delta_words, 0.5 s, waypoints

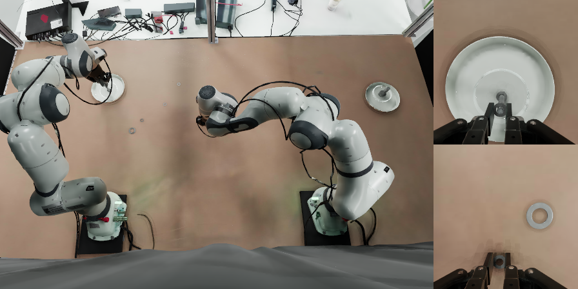R -44 1288 548, 1 100 -1, 100 -1 3, 19. L -614 1232 774, 0 100 0, 100 0 3, 19. Camera 1309, 0 95 33, 100 1 0

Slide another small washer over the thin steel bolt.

R left 1 down 1 near 1 tipaway 0 open 12 L down 6 near 3 tipaway 0 close 19
